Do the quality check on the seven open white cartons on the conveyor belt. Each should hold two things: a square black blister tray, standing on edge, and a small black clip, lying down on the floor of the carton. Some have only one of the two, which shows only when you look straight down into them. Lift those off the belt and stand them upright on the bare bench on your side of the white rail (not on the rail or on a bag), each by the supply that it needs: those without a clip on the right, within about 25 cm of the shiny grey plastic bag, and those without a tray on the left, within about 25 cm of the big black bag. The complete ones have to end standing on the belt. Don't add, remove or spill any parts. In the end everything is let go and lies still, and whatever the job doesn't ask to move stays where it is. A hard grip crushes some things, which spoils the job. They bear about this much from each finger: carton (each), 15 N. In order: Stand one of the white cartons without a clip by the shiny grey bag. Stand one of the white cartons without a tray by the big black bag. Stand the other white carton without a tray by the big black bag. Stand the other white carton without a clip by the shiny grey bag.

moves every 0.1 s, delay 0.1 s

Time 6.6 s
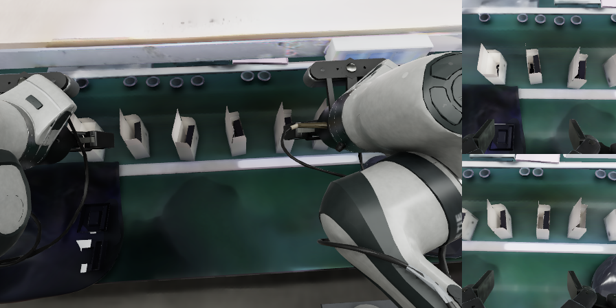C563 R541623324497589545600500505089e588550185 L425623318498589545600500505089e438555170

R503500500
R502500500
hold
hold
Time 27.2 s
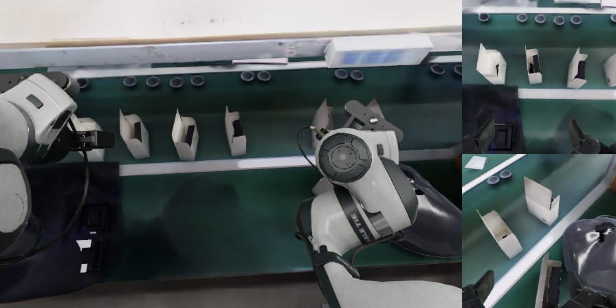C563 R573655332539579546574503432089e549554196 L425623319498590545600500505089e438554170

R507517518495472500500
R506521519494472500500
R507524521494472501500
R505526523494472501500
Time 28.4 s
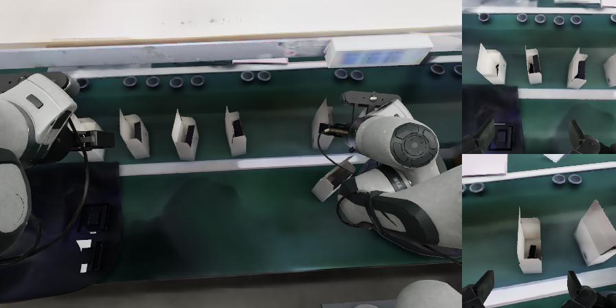C563 R577667354509580559599499487089e567543235 L425623319498590545600500505089e438554170

R496517509499496501500
R498514508499497501500
R499509505
R498504503
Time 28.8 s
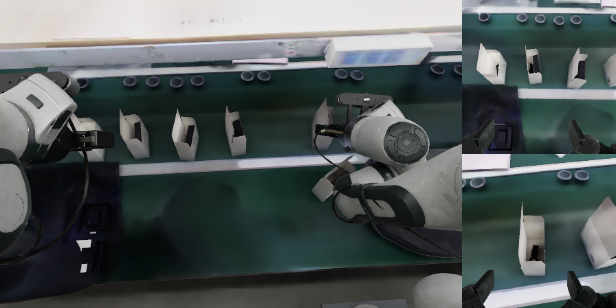C563 R576672357507581558599499489089e567544243 L425623319498590545600500505089e438554170

R497501502
R496500500
R497500500
R498500499
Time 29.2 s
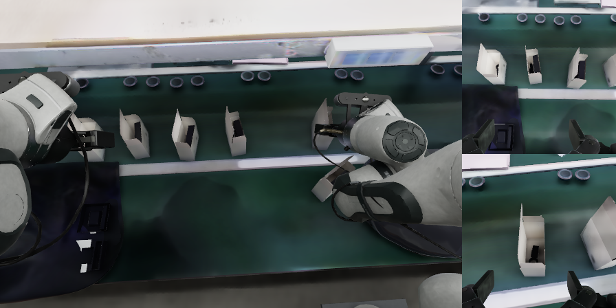C563 R576673357507581558599499489089e567545244 L425623319498590545600500505089e438554170

R498500499
hold
hold
hold
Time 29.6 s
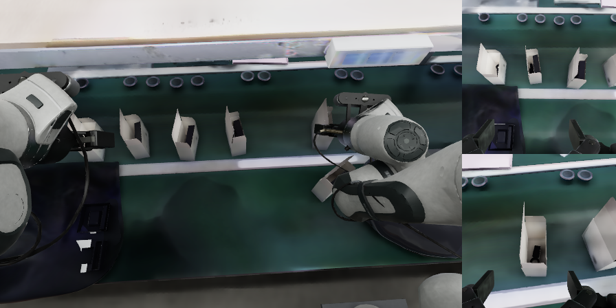C563 R576672357506581558600500491089e569544244 L425623319498590545600500505089e438554170

hold
hold
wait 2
R502507503
R502512507
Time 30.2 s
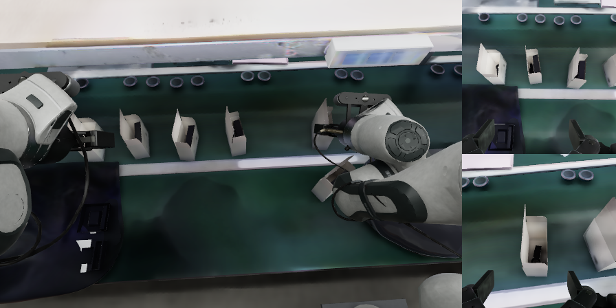C563 R576673357505581558600500491089e569544245 L425623319498590545600500505089e438554170

R503522516
R505529524
R505526523
R505530523
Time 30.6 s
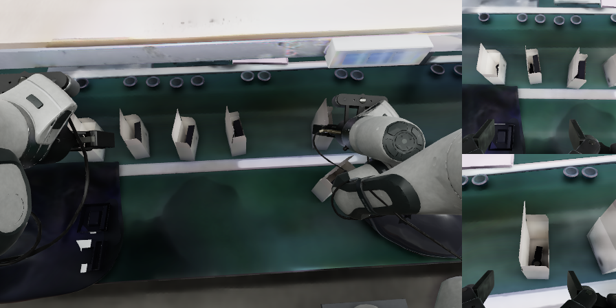C563 R576677360504581558600501491089e569546251 L425623319498590545600500505089e438554170

R502530522
R499529522
R499524519
R499522518
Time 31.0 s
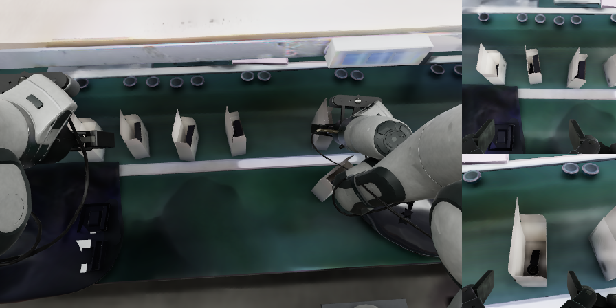C563 R577684364505582558600500491089e566551260 L425623319498590545600500505089e438554170

R498519516
R498517515
R498515514
R498513513
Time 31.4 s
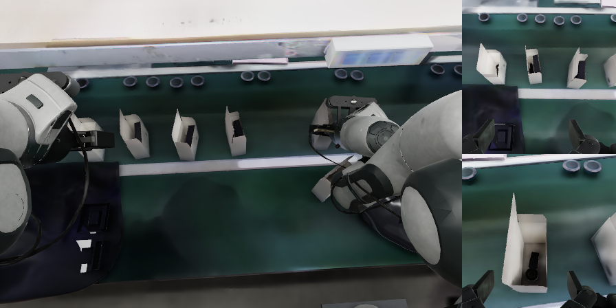C563 R577688367506582558600500490089e563555265 L425623319498590545600500505089e438554170

R498513513
R498513513
R497512512
R497510510
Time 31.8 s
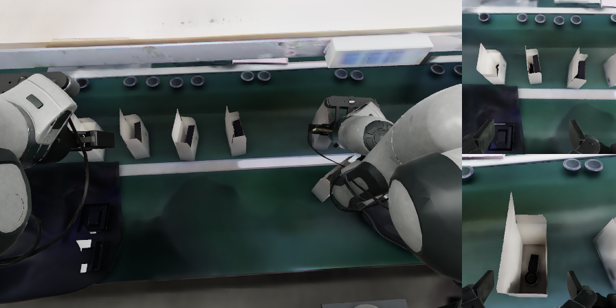C563 R578690369506582558600499490089e562557268 L425623319498590545600500505089e438554170

R497508508
R496506507
R496505507
R498504506
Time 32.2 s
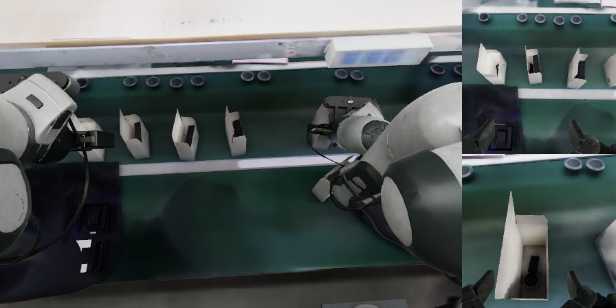C563 R577691370506581558600499491089e562558269 L425623319498590545600500505089e438554170

R499503504
R500502502
hold
hold
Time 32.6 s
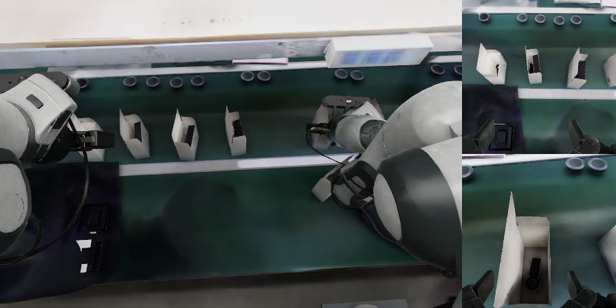C563 R577693371506581558600500491089e561559271 L425623319498590545600500505089e438554170

hold
hold
R500499499500500500460
R500499499500501500460
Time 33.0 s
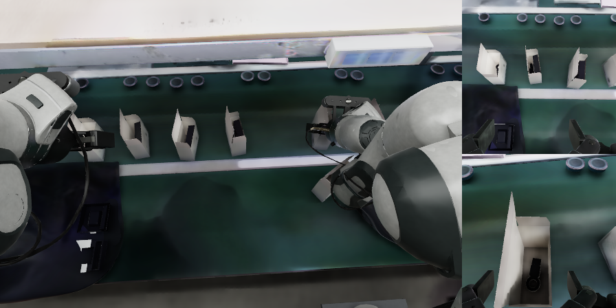C563 R577693371506581558600500491088e561560271 L425623319498590545600500505089e438554170

R500499499500501500460
R500499499500500500470
R500499499500500500479
R500499499500500500488
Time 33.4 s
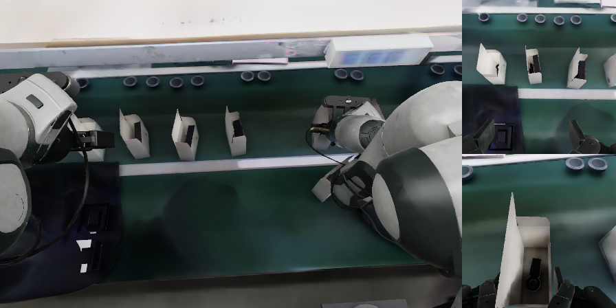C563 R577693371506581558600500490055e561560271 L425623319498590545600500505089e438554170

hold
hold
hold
hold
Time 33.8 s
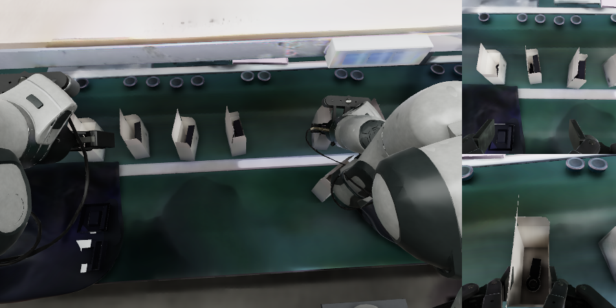C563 R577693371506581558600500491048e561559271 L425623319498590545600500505089e438554170

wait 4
R500496498
R500493498
R500485497
R500479495
R500472492
R499467489
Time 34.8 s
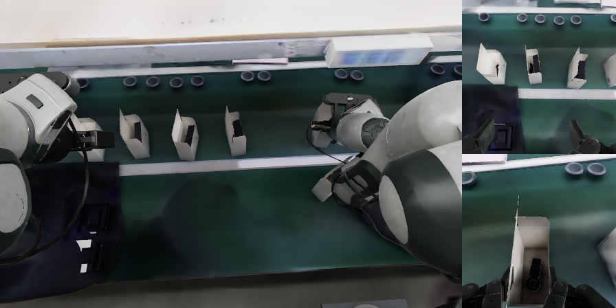C563 R577689372505581559599501490048e562557268 L425623319498590545600500505089e438554170

R499470488
R499475488
R500485489
R501493491
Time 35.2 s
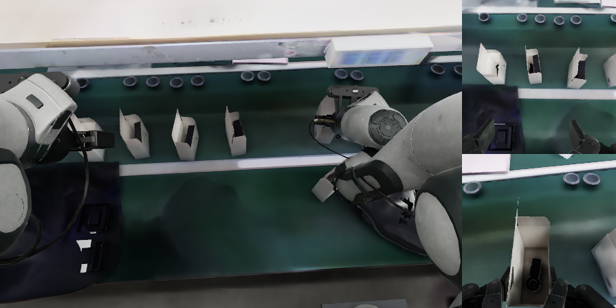C563 R576680371505580559599501490048e565552261 L425623319498590545600500505089e438554170

R501499493
R502501494
R502502495
R502501496
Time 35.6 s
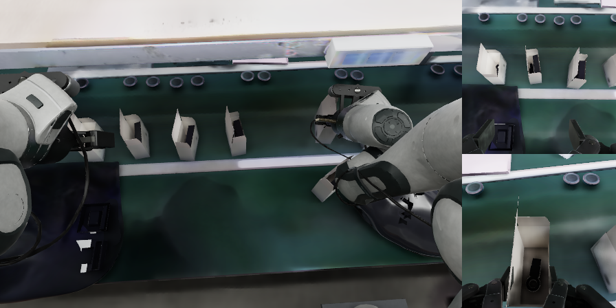C563 R576679370505581559599501490048e567550259 L425623319498590545600500505089e438554170

R501500497
hold
hold
hold
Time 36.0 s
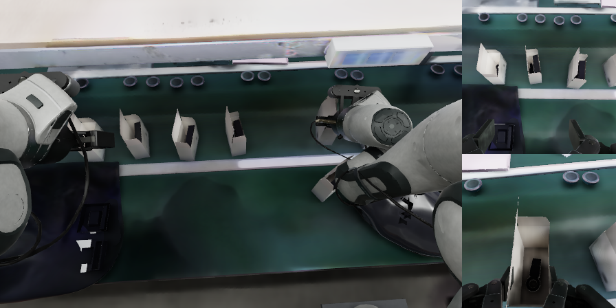C563 R577679369506581558600500491048e567550259 L425623319498590545600500505089e438554170

hold
hold
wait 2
R491500495
R482500489500498500500
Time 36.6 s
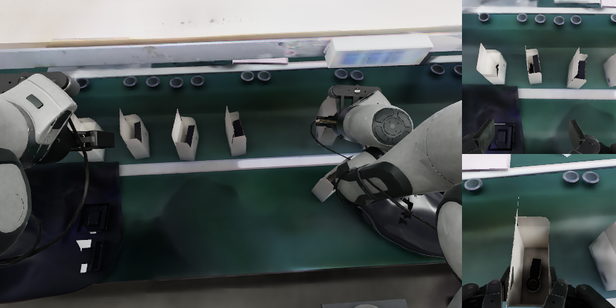C563 R576679369506581558600500491048e567550258 L425623319498590545600500505089e438554170

R465500478500495500500
R453499470500494500500
R444498463500492501500
R438498458501491501500
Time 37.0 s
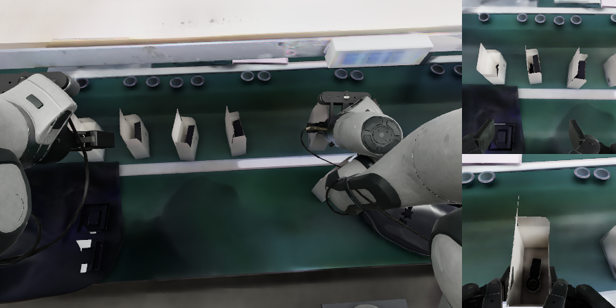C563 R567679362504582557600499495048e563549253 L425623319498590545600500505089e438554170

R437497456501491501500
R438496456501491501500
R438495458502491501500
R439495459502491500500
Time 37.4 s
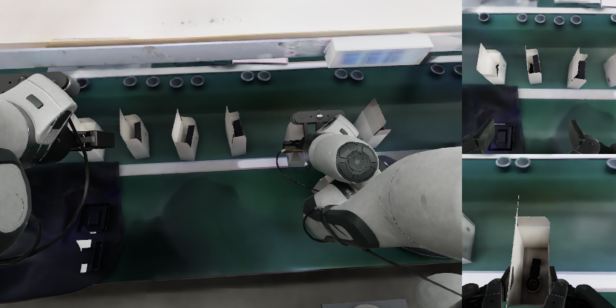C563 R547679348497582557600500505048e557547241 L425623319498590545600500505089e438554170

R441495460502491500500
R442495462502492499500
R443494463503492498500
R443493465503493498500
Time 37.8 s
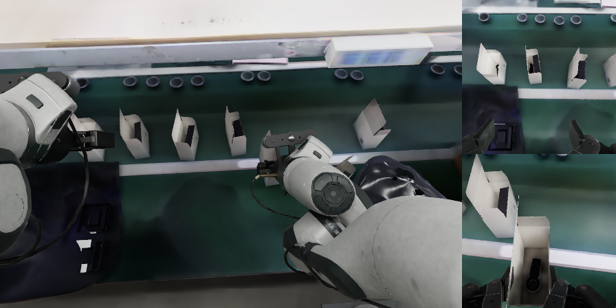C563 R527679332489583555599502517048e555546229 L425623319498590545600500505089e438554170

R442492465504494498500
R442491466504494498500
R442490467505494499500
R440489469505494499500
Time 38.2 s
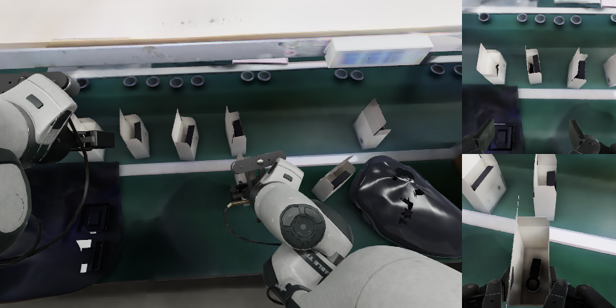C563 R508679317484584552596502527048e554547218 L425623319498590545600500505089e438554170

R438488471505494499500
R436489470505494499500
R434490469505494499500
R434491468505495500500
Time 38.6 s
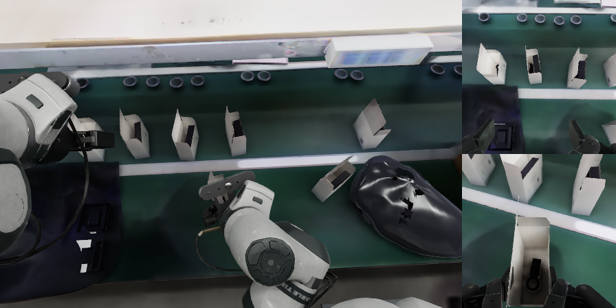C563 R490678303479583551593502537048e553548208 L425623319498590545600500505089e438554170

R438494471505495500500
R441496473504495500500
R448503478504496500500
R453508482504497500500
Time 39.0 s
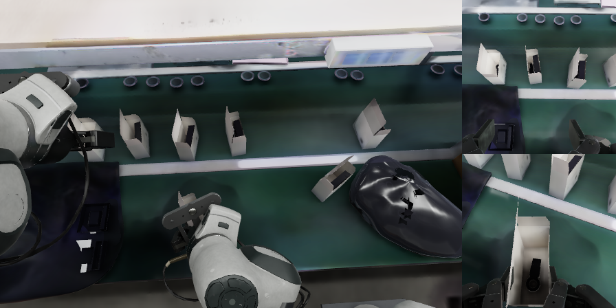C563 R473677290474583549589502545048e550551202 L425623319498590545600500505089e438554170

R466518492504499500500
R477526500504501499500
R487528508504502499500
R491527511504503500500
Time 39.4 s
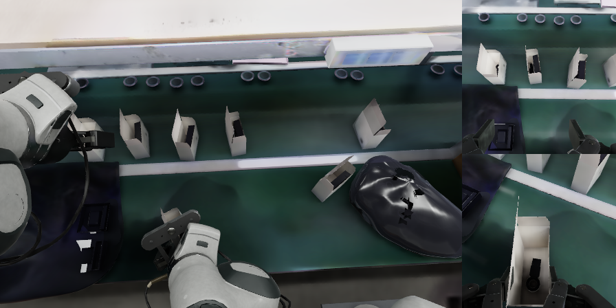C563 R464682283473583548587501549048e546554199 L425623319498590545600500505089e438554170

R492521512504502502500
R492516511504502502500
R491511510503502502500
R491507509503502502500
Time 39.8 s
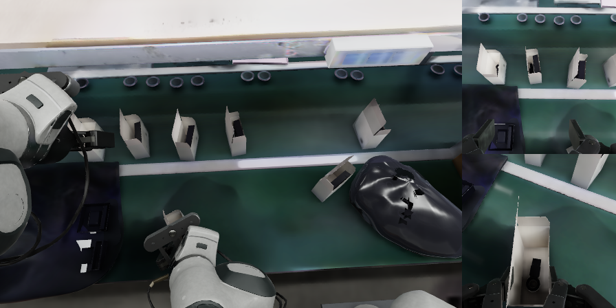C563 R464688284474583549588499548048e541558199 L425623319498590545600500505089e438554170

R490504508503502503500
R491503508503502503500
R491503507503502503500
R491503507503501502500
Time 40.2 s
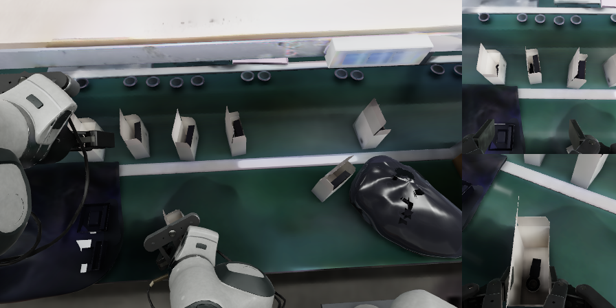C563 R464689284474583549588499547048e539559199 L425623319498590545600500505089e438554170

R493503507502501502500
R495502506
R498501504
hold
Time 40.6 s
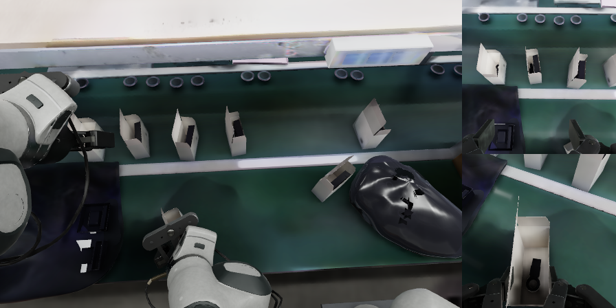C563 R462690286473582551588500547048e537561199 L425623319498590545600500505089e438554170

hold
R500499498
R500499498
R500499498
R500499498
R500499498
R501499498
R501499498
R501499498
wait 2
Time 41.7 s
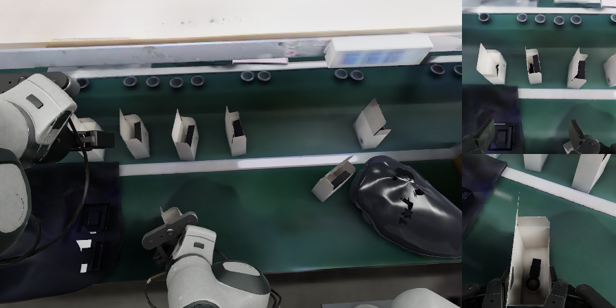C563 R461689286473581552589500546048e537561199 L425623319498590545600500505089e438554170

hold
R502501499
R502501500
R503501500
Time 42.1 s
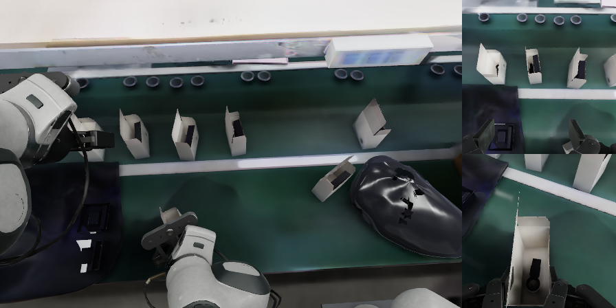C563 R461689286472581551589501546048e537561199 L425623319498590545600500505089e438554170

R502504500 L494505503
R502507500 L488511506501500500500
R501509500 L475522513502500500500
R500510501 L465532520503499500500
R499508502 L456541525504499500500
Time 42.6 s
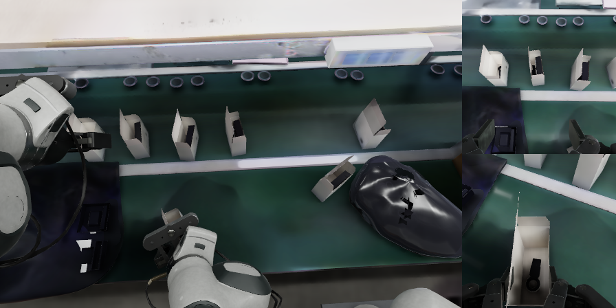C563 R462691285473582551589500546048e537561199 L421625320498588547600500505089e438553172

R498506503 L452546528503500500500
R498503503502500500540 L450549529503500500500
R498502503502500500540 L449549531503500500500
R498502503502500500540 L450550532503500499500
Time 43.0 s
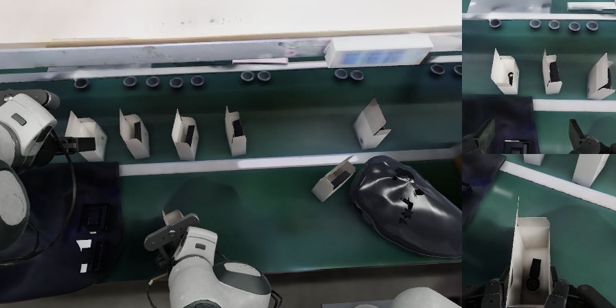C563 R462692285473582550589500546054e536561200 L406637326497586551600501505089e434547183

R498502503502500500531 L452550533503500499500
R498496503502500500523 L458547532503500499500
R498491502502500500514 L462542532
R498478501501500500505 L468536530501500501500
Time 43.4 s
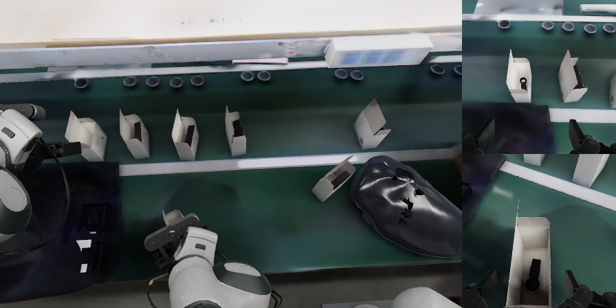C563 R462692285473582550588500547087e536561199 L392650332498583556600499505089e424542199

R499467501 L471531528501500501500
R501453498 L475527526
R504445494 L479524524501500502500
R506437490497500499500 L482521522
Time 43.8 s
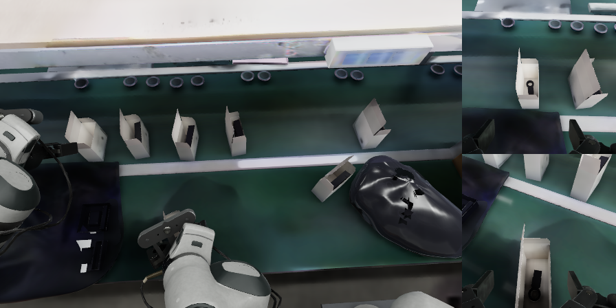C563 R460681287472579554589500546090e541559196 L385659337499582557600498505089e413542213

R509434488496500498500 L485518521
R511447505495505498500 L487517520
R511460522495510498500 L487515520501499502500
R509482546496515497500 L489515521502499502500
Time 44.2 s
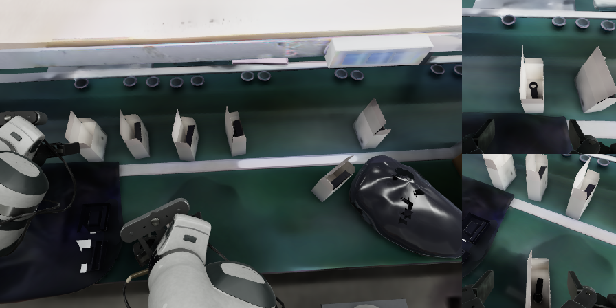C563 R460661288472579555590501544090e554553192 L382667341499582557600498505089e407544222

R505495562496519497500 L491515522
R503503572497522497500 L494511521
R500507576498524498500 L496508519
R499508576499525498500 L495502516
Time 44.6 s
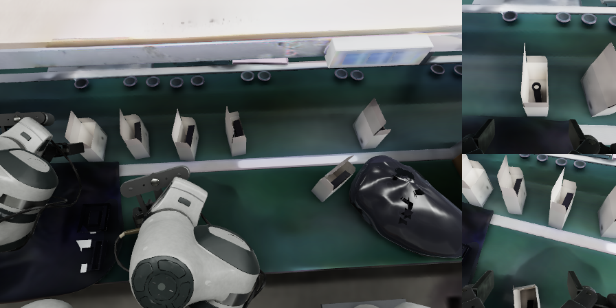C563 R461658305483581556596502528090e548554198 L381673344497583556600499505089e403546230

R497509576500526498500 L494498513
R497511574500525497500 L493495512
R496514573501523497500 L493494511
R497520565501519497500 L493493511
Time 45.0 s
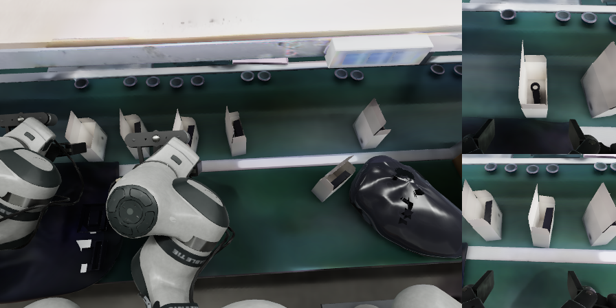C563 R460660327496582557600502504090e533561208 L381674345498583556600499505089e401547232

R498525557501515497500 L494493511
R498527544501510497500 L495495509
R498526534501506498500 L497497506
R498519523501504498500 L499498503
